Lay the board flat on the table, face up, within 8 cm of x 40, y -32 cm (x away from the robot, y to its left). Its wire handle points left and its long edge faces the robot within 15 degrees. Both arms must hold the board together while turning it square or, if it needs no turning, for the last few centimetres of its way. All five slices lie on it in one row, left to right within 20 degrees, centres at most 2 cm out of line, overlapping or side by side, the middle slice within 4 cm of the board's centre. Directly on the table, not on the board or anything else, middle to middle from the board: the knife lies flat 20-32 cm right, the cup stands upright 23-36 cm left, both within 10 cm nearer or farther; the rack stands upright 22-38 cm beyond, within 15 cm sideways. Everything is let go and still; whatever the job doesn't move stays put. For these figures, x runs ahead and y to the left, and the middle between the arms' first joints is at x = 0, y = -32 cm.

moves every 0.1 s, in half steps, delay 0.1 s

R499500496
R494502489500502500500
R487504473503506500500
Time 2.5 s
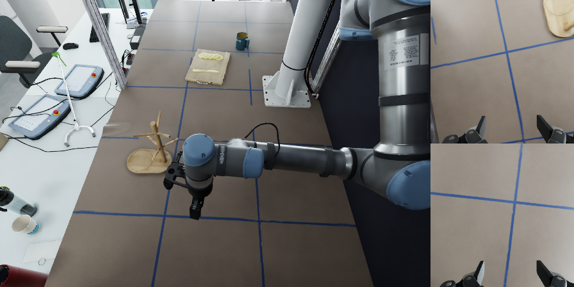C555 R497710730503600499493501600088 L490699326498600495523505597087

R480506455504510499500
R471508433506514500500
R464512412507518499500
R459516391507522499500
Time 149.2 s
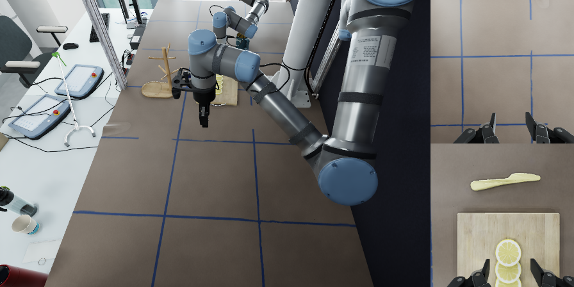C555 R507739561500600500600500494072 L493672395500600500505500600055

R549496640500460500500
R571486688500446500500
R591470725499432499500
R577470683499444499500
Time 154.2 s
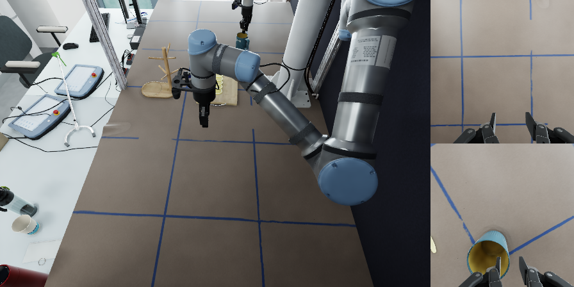C555 R553730652500600500554499584036 L493672395500600500505500600055

R499518496
R499516496
R499514496
R497512494
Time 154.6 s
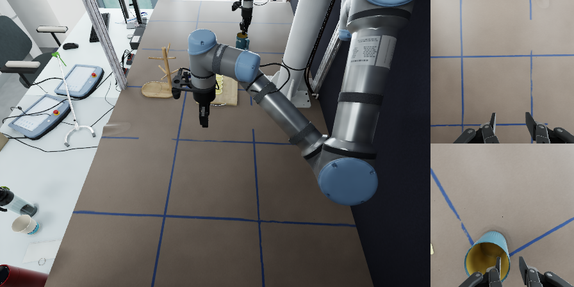C555 R553732652500600500554499584036 L493672395500600500505500600055

R497510494
R497510494
R499508496
R499508496
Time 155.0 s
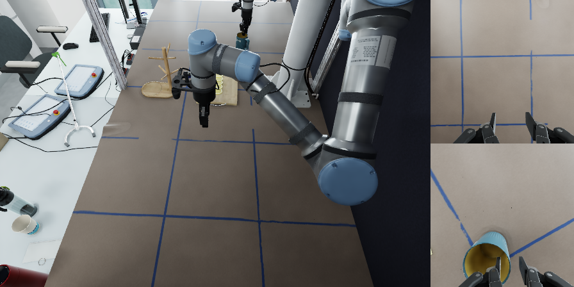C555 R553733652500600500554499584036 L493672395500600500505500600055

R499508496
R499508496
R497508497
R496508496
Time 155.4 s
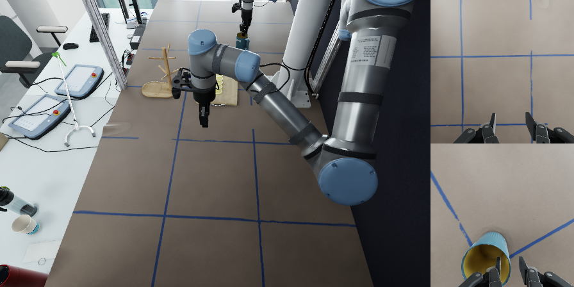C555 R553734652500600500554499584036 L493672395500600500505500600055

R497508494
R497508494
R499508496
R499506496
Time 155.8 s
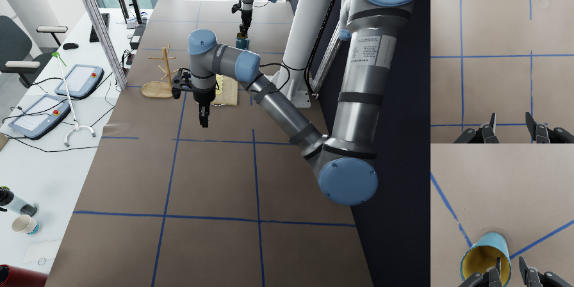C555 R553735652500600500554499584036 L493672395500600500505500600055

R499504496
R499502496
R499502496
R499500496
R497500497
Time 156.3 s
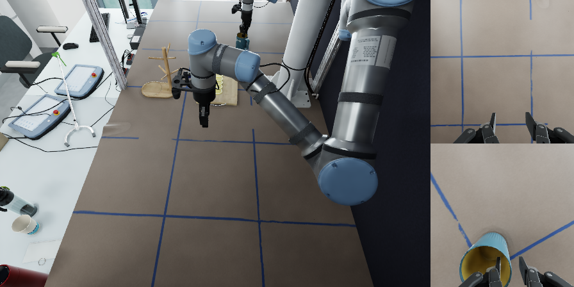C555 R553736651500600500554500584036 L493672395500600500505500600055

hold
hold
hold
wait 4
R501500501500500500464
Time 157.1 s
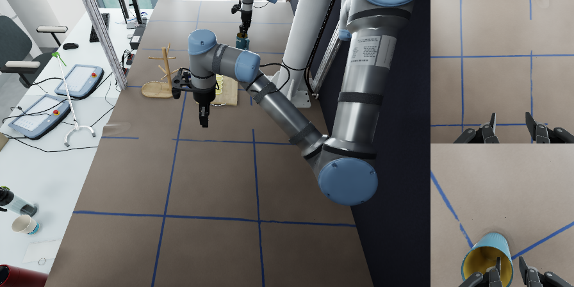C555 R552736651500600500554500584036 L493672395500600500505500600055

R503500500500500500464
R503500500500500500464
hold
R500500500500500500475
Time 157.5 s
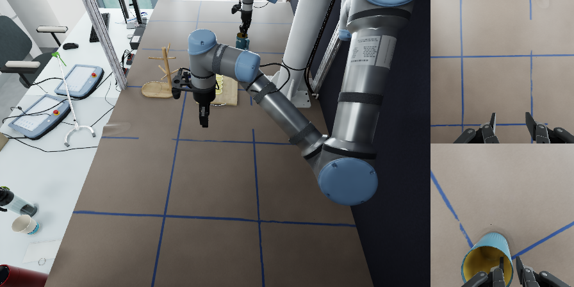C555 R553736651500600500554500584010 L493672395500600500505500600055

R500500500500500500490
R500470500500500500495
R500440500500500500495
R500442500500500500495
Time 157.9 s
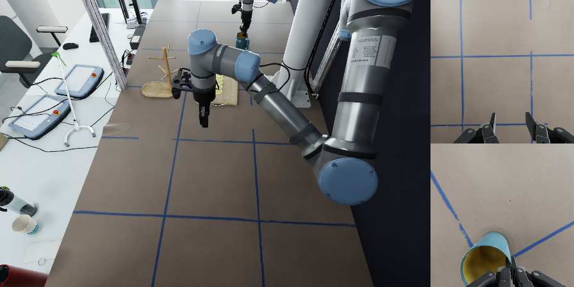C555 R553735651500600500554500584005 L493672395500600500505500600055

R500452500
R500470500
R499484499
R499492499
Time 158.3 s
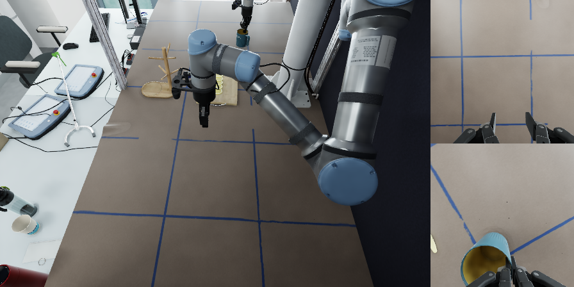C555 R553729651500600500554500584005 L493672395500600500505500600055

R499496499
hold
hold
hold
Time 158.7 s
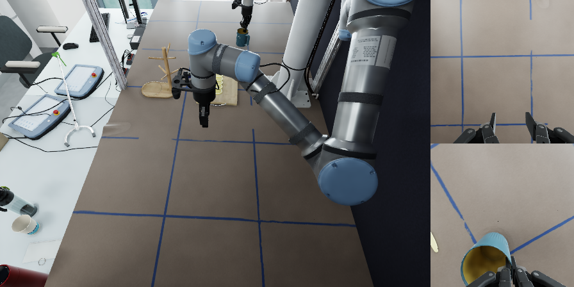C555 R553728651500600500554500584005 L493672395500600500505500600055

hold
R497502494
R489504477
R476506448
R461508412
R447504378
R433496344
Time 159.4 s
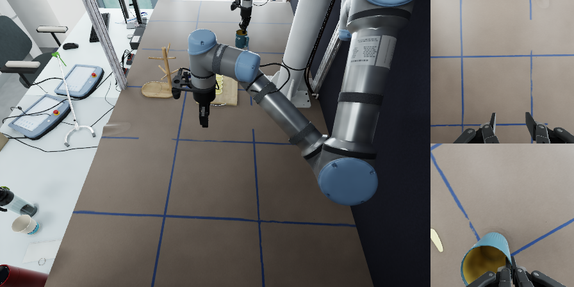C555 R549729644500600500554500584005 L493672395500600500505500600055

R424482316
R420462292
R420438275
R422414265
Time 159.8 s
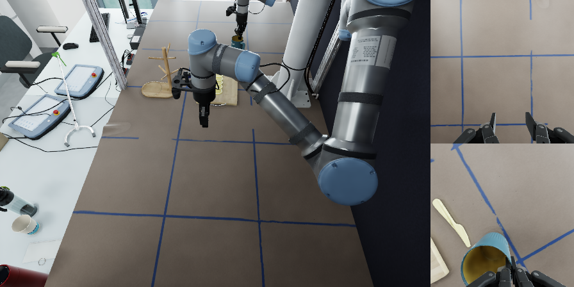C555 R541728625500600500554500584005 L493672395500600500505500600055

R443424320
R448406320
R455388324
R461366319
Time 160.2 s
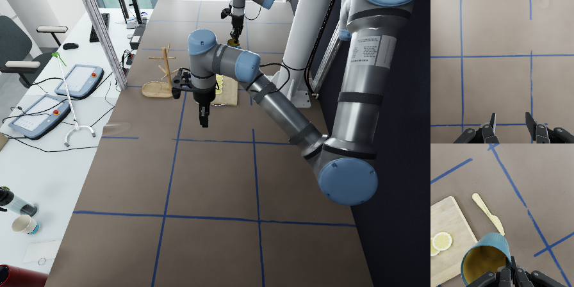C555 R533717598500600500554500584005 L493672395500600500505500600055

R467348322
R477340334
R485342357
R492354381
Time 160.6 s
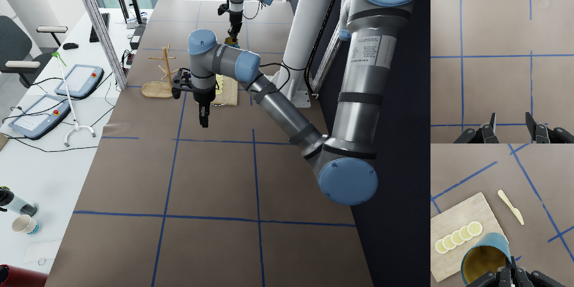C555 R529699577500600500554500584005 L493672395500600500505500600055

R498376407
R500408435
R502440459
R502464476
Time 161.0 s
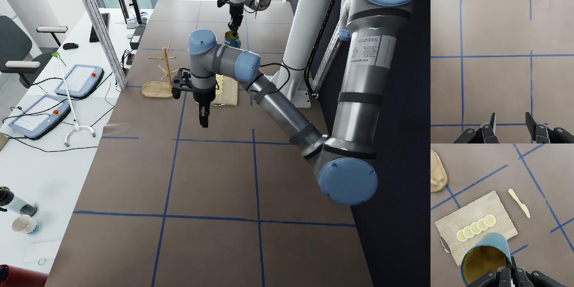C555 R528685566500600500554500584005 L493672395500600500505500600055

R501480487
R500490494
R500494497
hold
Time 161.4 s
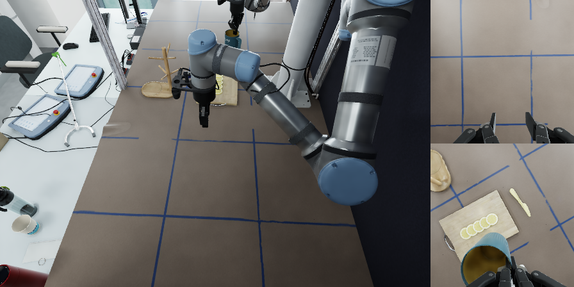C555 R528683565500600500554500584005 L493672395500600500505500600055

hold
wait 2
R497504494
R490512479
R479524453
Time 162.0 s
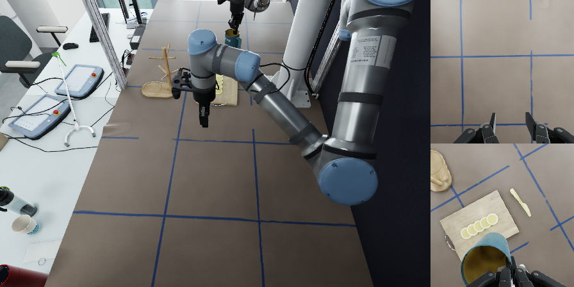C555 R528683565500600500554500584005 L493672395500600500505500600055

R465542425
R454558394
R443572365
R434586340
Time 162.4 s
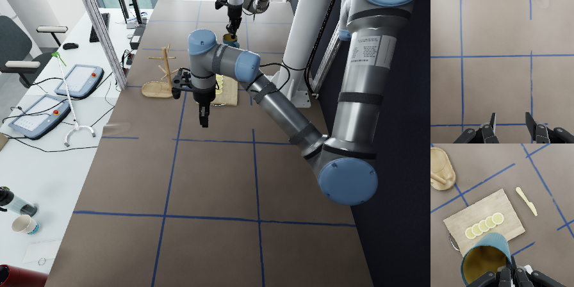C555 R524688555500600500554500584005 L493672395500600500505500600055

R431596320
R429604306
R432610297
R436614293
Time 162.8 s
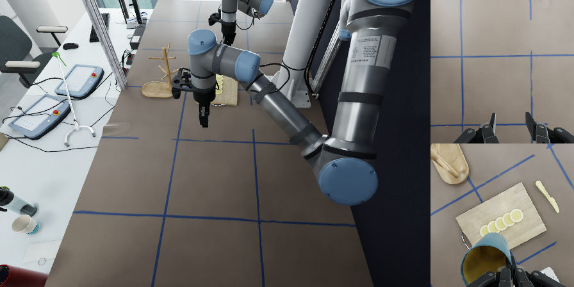C555 R516698536500600500554500584005 L493672395500600500505500600055

R441616293
R450614299
R457610309
R465604323
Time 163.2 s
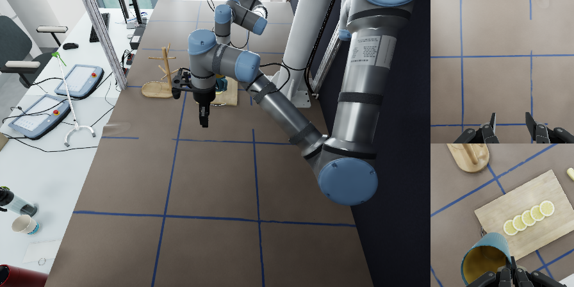C555 R509711511500600500554500584005 L493672395500600500505500600055

R475594339
R482586357
R491574377
R495562398
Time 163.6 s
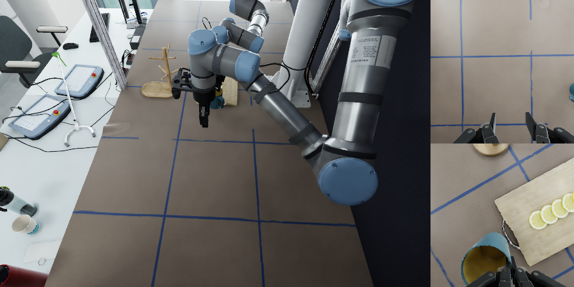C555 R505723491500600500554500584005 L493672395500600500505500600055

R499550419
R500536443
R502524465
R502516479
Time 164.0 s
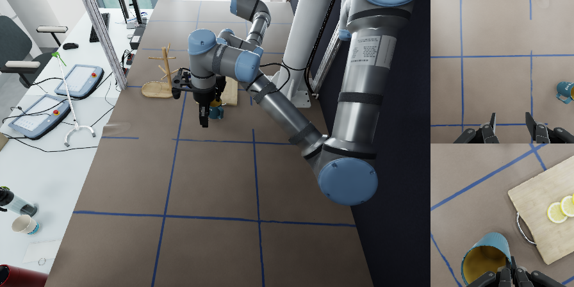C555 R504729480500600500554500584005 L493672395500600500505500600055

R503510489
R503506494
R503504497
R501504499
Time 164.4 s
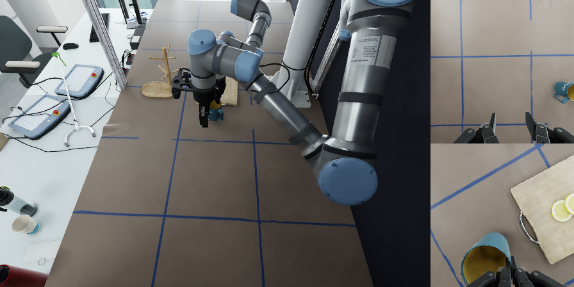C555 R504730479500600500554500584005 L493672395500600500505500600055

hold
hold
hold
hold
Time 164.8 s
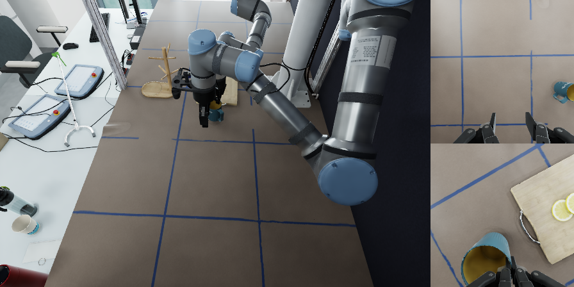C555 R504731479500600500554500584005 L493672395500600500505500600055

hold
R500500500
R500502500
R500504500
R500506500
R500508500
R500508500
R500508500
R500508500
R500510500
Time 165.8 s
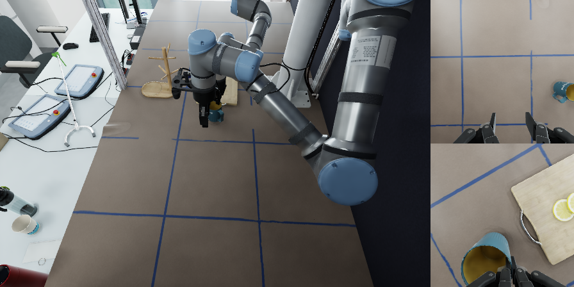C555 R504732479500600500554500584005 L493672395500600500505500600055

R501510501
R501510501
R501508501
R500510503
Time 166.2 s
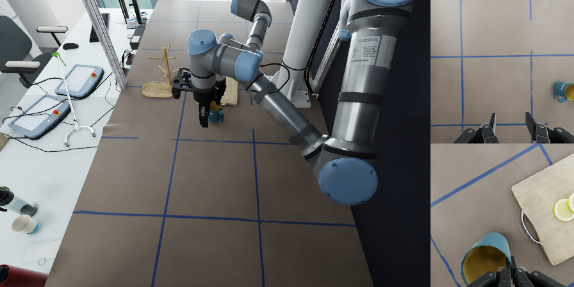C555 R504732479500600500554500584005 L493672395500600500505500600055

R500510503
R500512503
R500512503
R500512503
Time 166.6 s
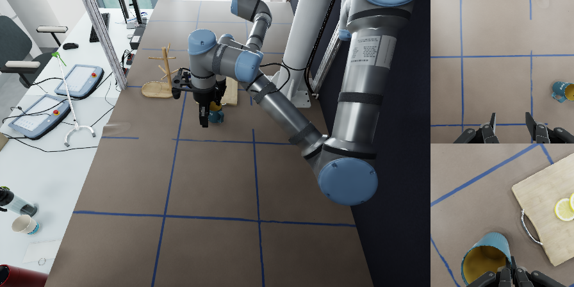C555 R504733479500600500554500584005 L493672395500600500505500600055

R500512503
R500510503
R500510503
R500508503
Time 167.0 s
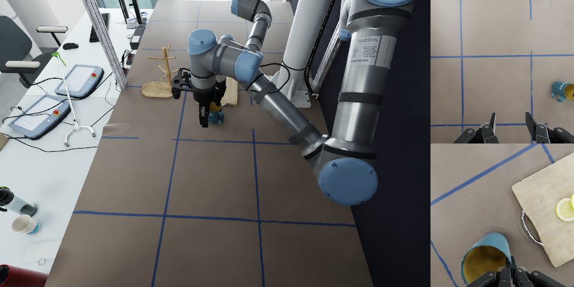C555 R504734479500600500554500584005 L493672395500600500505500600055

R500508503
R500508503
R500508503
R500508503
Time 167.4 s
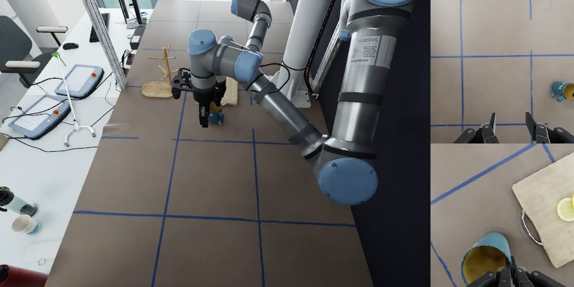C555 R504735479500600500554500584005 L493672395500600500505500600055

R500508503
R500508503
R500510503
R500510503
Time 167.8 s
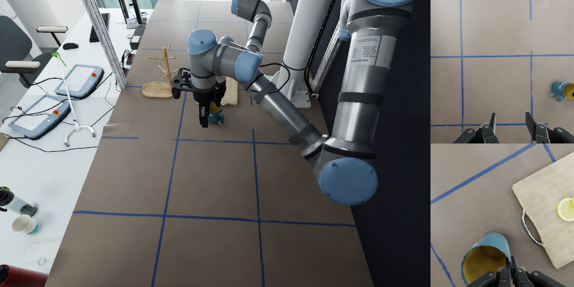C555 R504736479500600500554500584005 L493672395500600500505500600055

R500510503
R500508503
R500508503
R500508503
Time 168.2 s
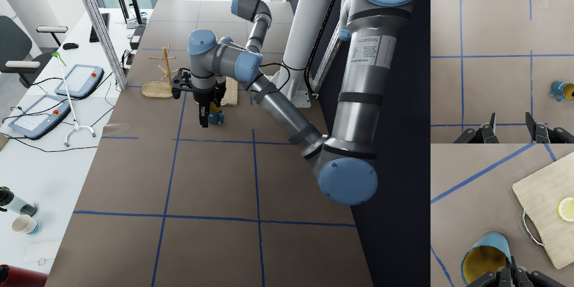C555 R504736479500600500554500584005 L493672395500600500505500600055

R500500500
hold
R501498501
R501496501
R501496501
R501496501500500500525
R501498501500500500525
R500498500500500500525
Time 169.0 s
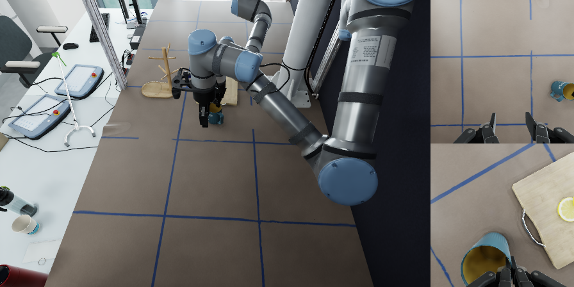C555 R504736479500600500554500584005 L493672395500600500505500600055

R500500503500500500525
R500502503500500500516
hold
R500502503
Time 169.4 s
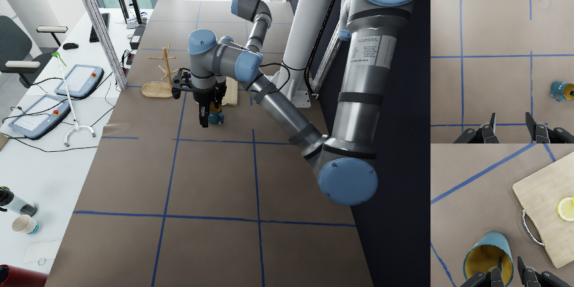C555 R504735478500600500554500584030 L493672395500600500505500600055

R500504503
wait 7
R500474500
R500450500
R500424500
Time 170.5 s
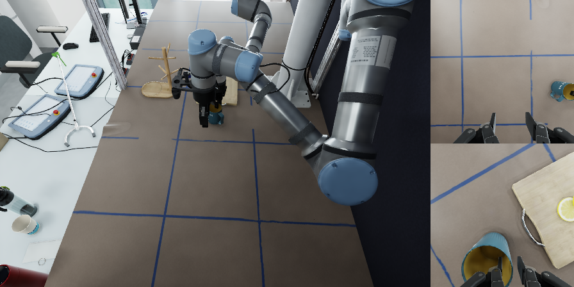C555 R505735479500600500554500584030 L493672395500600500505500600055

R497408500
R497424500
R499442499
R499462496
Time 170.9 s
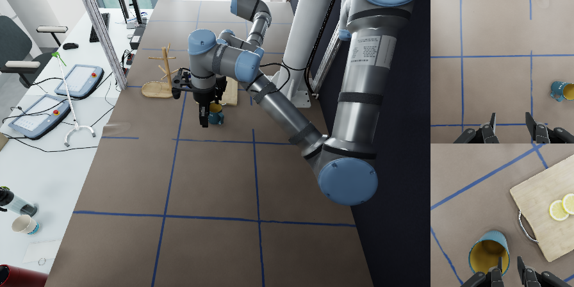C555 R505727479500600500554500584030 L493672395500600500505500600055

R499476496
R499484496
R499488496
R499490496
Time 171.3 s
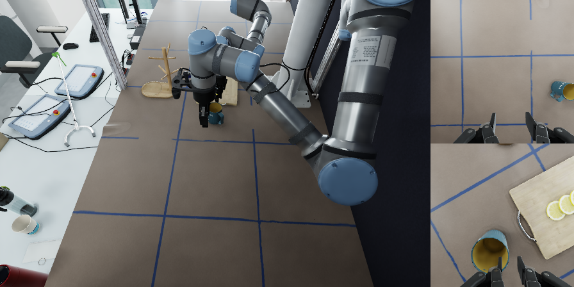C555 R505724479500600500554500584030 L493672395500600500505500600055

R499494496
hold
hold
hold
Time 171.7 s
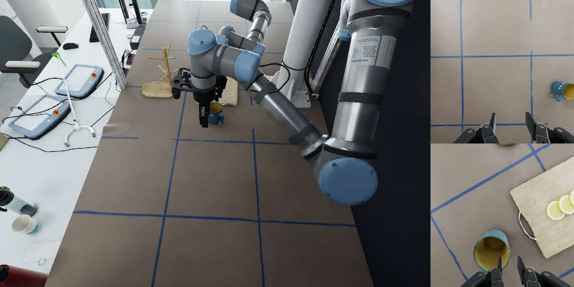C555 R504723479500600500554500584030 L493672395500600500505500600055

hold
R500504503
R500504503
hold
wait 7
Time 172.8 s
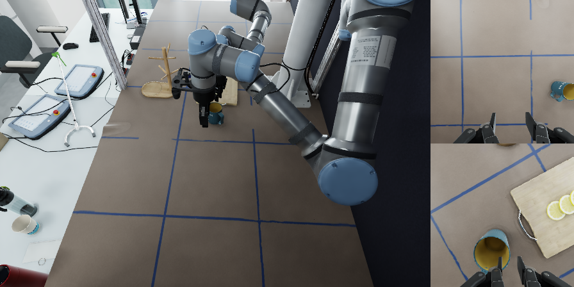C555 R504723479500600500554500584030 L493672395500600500505500600055

hold
R500500506
R501504521500496500500
R503508548500490500500
R504512581500484500500
R508514616500480500500
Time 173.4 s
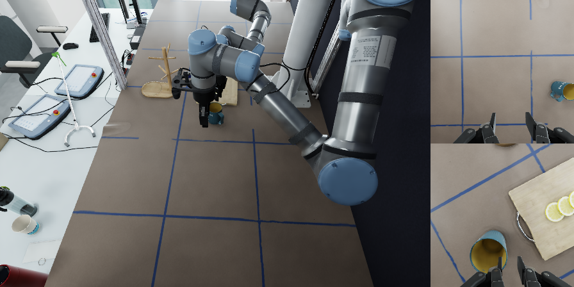C555 R505724481500600500552500585030 L493672395500600500505500600055

R514514650500474500500
R520510683500470500500
R527500709500466500500
R539490732500462500500
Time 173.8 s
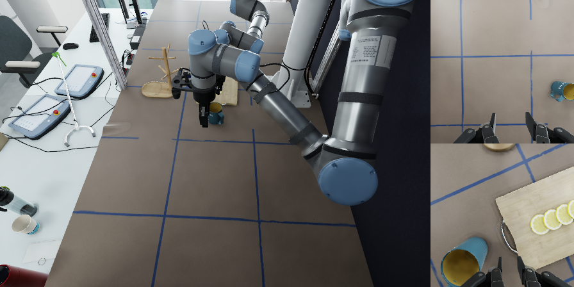C555 R506726501500600500542500591030 L493672395500600500505500600055

R548476748500460500500
R558462755500460500500
R547464695500470500500
R554454694500470500500
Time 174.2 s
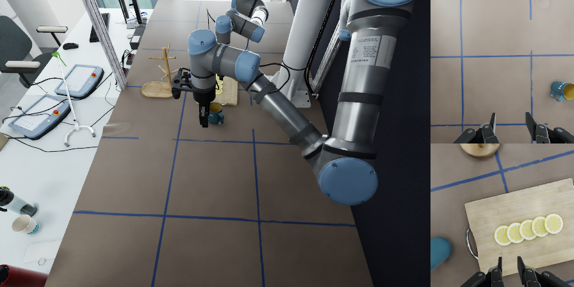C555 R512724531500600500527500596030 L493672395500600500505500600055

R559444690500470500500
R567434695500470500500
R569428691499470501500
R567428673499474501500
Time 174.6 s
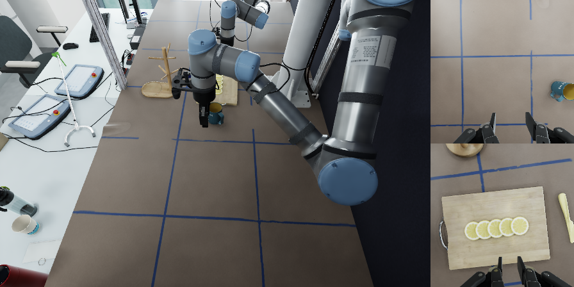C555 R519718554500600501515499599030 L493672395500600500505500600055

R559436644499478501500
R545448605500484500500
R529464567500488500500
R517478537500494500500
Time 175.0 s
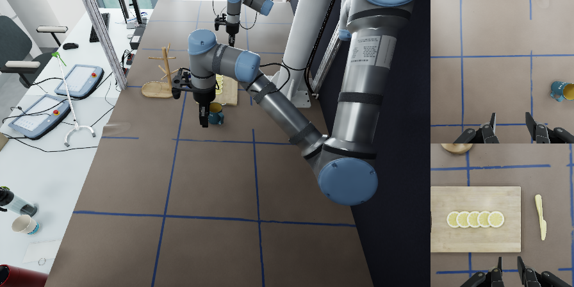C555 R525711570500600500506500600030 L493672395500600500505500600055

R508488520
R504494507
R503496503
hold
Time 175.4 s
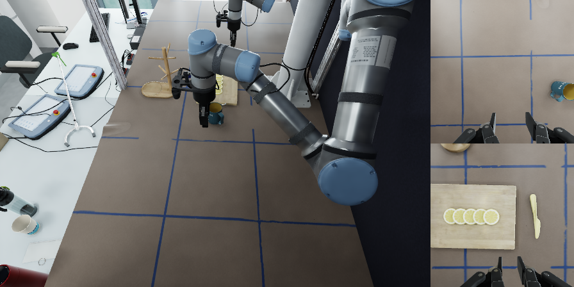C555 R526710572500600501505499600030 L493672395500600500505500600055

hold
hold
hold
hold
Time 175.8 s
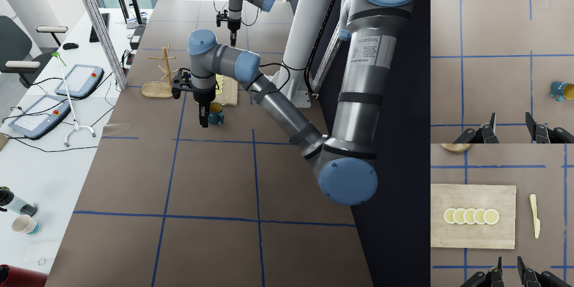C555 R527709573500600500505500600030 L493672395500600500505500600055

hold
hold
hold
hold
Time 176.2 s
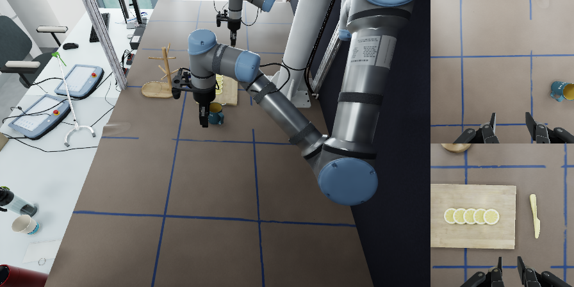C555 R527709573500600500505500600030 L493672395500600500505500600055

hold
hold
hold
hold
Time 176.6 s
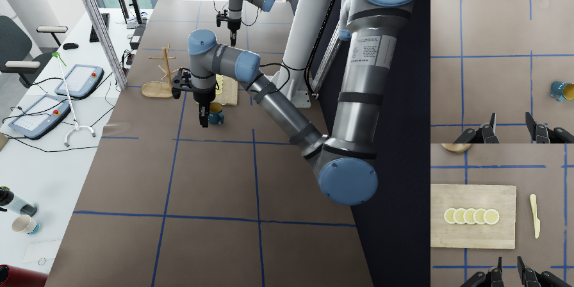C555 R527709572500600500505500600030 L493672395500600500505500600055

hold
hold
hold
hold
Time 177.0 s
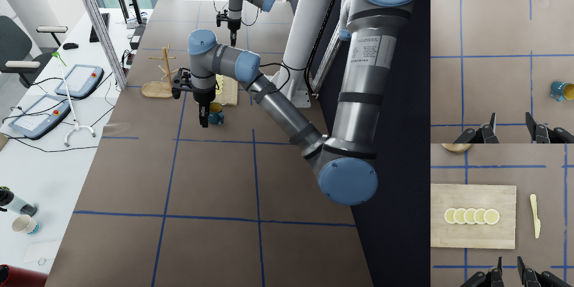C555 R527709572500600500505500600030 L493672395500600500505500600055

done
